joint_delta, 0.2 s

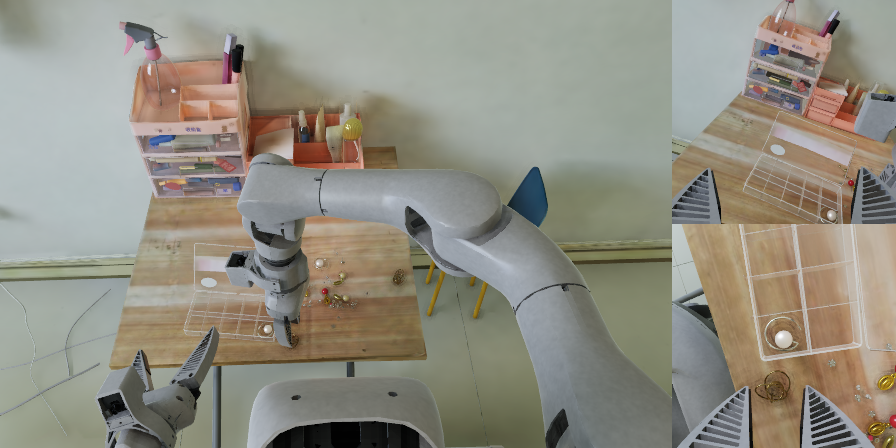R joints 39 4 -101 -69 80 -79 12, 447 87 39, 1 0 -100, 97 -26 1, 43. L joints 125 -17 -8 -165 -17 25 -12, 345 257 172, 93 0 -35, 11 -94 31, 119. Camera -123 5 995, 66 -1 -75, -3 -100 -1

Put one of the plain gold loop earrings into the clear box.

R496505469509533529485499 L500500500500500500500499
